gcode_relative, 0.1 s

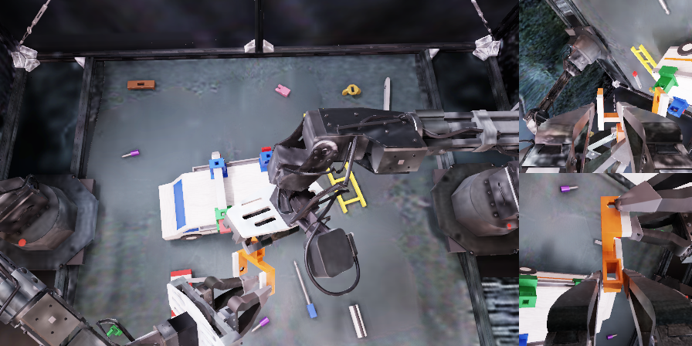R -101 27 265, -42 30 -85, -37 80 47, 16. L -163 24 255, 37 -80 -47, 53 60 -61, 25. Camera -188 29 822, 34 -2 -94, -3 -100 1

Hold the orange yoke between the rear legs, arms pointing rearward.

T1 G91 G1 X0.0 Y0.0 Z0.0 A0.0 B0.0 C0.0 S0.0
T2 G91 G1 X0.1 Y0.1 Z0.4 A0.1 B0.0 C0.2 S20.8
